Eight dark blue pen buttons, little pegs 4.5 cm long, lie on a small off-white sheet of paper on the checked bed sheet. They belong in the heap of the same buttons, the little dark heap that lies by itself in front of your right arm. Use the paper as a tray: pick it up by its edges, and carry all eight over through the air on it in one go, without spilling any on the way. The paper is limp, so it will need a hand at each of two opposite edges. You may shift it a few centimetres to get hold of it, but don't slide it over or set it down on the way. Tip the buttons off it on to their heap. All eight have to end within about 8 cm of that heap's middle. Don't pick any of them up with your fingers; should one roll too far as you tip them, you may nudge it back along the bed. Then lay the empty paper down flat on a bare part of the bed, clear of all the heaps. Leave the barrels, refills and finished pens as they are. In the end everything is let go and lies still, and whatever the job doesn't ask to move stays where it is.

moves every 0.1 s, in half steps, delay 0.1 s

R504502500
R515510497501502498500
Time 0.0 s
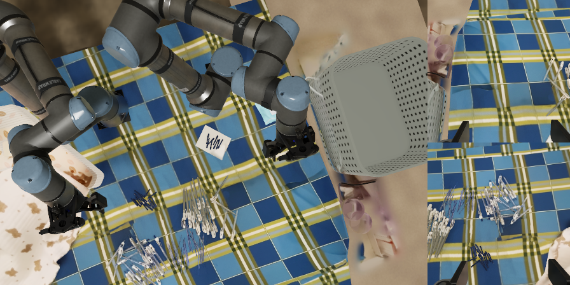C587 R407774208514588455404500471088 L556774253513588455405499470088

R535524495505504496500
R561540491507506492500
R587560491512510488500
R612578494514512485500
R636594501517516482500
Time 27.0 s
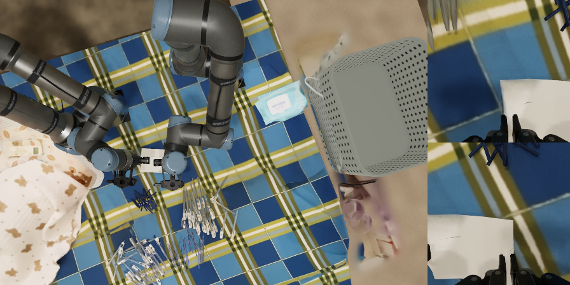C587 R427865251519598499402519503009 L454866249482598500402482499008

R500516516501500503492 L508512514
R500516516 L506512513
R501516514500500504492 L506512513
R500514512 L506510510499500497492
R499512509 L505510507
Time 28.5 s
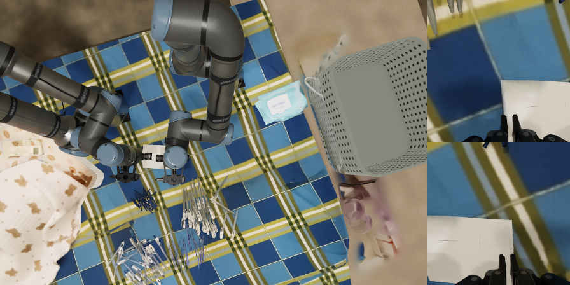C587 R428870255516599499401516502009 L456870253484599500401484499008

R498510503 L502508501
R498510503 L502508501
R497510505 L502510504
R497510505 L502510504499500497492
R498510503 L502508504
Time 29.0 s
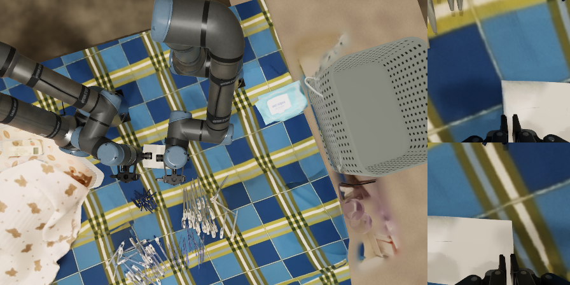C587 R428871255516599499401516502009 L456871253484599500401484499008

R496508502 L502506501
R496506502
R497504501
R497504501
R497504501
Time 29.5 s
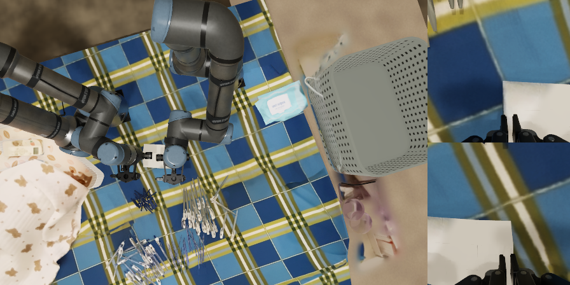C587 R428872256516599499401516502009 L456872254485599500401485499008

R497504501
hold
hold
hold
hold
R497500501501500503514 L502498501500500500514
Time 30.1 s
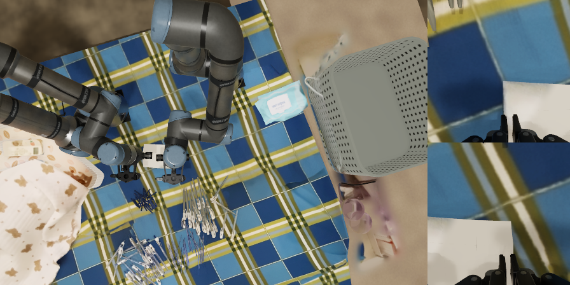C587 R428872256516599499401516502009 L456872254485599500401485499008

hold
R497500501501500503517 L503498499500500500518
R497498501501500503517 L503498499500500500518
R496480500500500500520 L507480500500500500522
R489462498500500500514 L512462500500500500515
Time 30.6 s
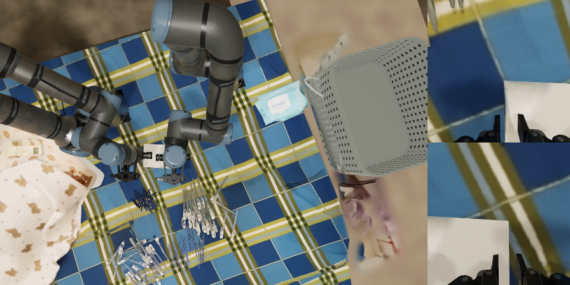C587 R427872256514599500401514503024 L457872254486599500401486499024

R482436499499500497523 L520438498500500500523
R475418499499500497522 L527418497499500502522
R469398501501500498528 L532398498499500502528
R465382500500500500526 L534382497499500502526
R463372499500500500531 L536370498499500502532
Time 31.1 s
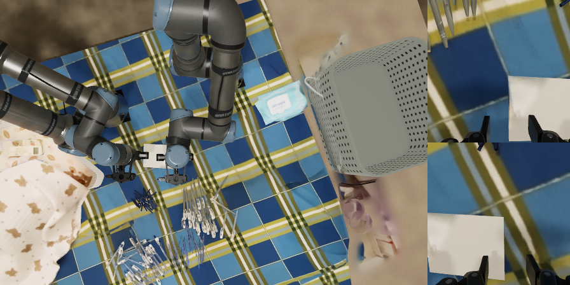C587 R424863256515599500401515503047 L460863254486599500401486499047

R462364501500500500530 L538364499500500500530
R462370501498500499529 L535370500500500500529
R465378500499500497525 L532378500500500500525
R474410501499500497514 L523412500500500500514
R483440502501500498510 L516440500500500500510
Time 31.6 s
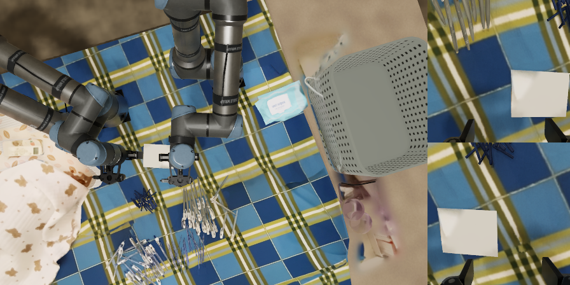C587 R419844256514599500401514503081 L465844254485599500401485499082

R490466501 L509466501
R496482500 L505482499
R498490499 L503490499
R500494500 L501494498
L501496498
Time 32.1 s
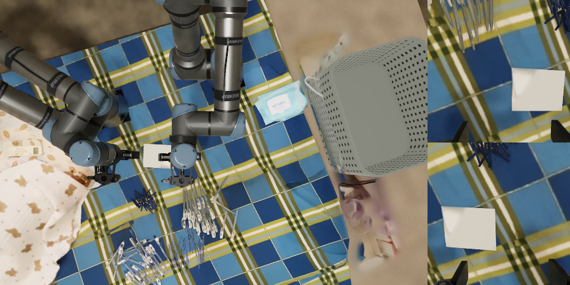C587 R417839256515599500401515503088 L467839254485599500401485499088

hold
hold
hold
hold
hold
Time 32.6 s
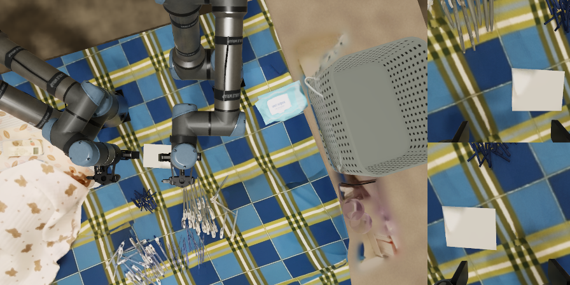C587 R417838256515599500401515503088 L467838253485599500401485499088

hold
hold
hold
hold
hold
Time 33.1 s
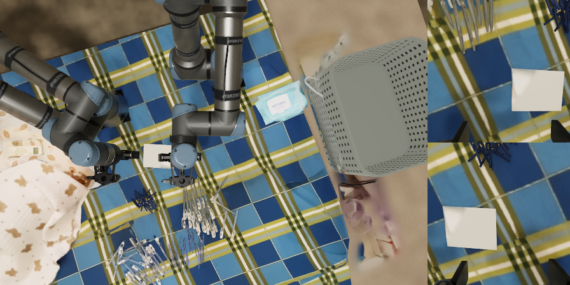C587 R417838256515599500401515503088 L467838253485599500401485499088

hold
hold
hold
hold
hold
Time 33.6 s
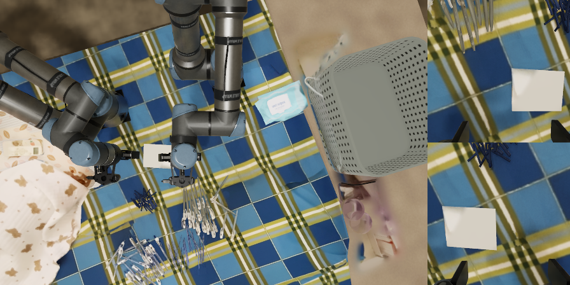C587 R417838256515599500401515503088 L467839253485599500401485499088

done
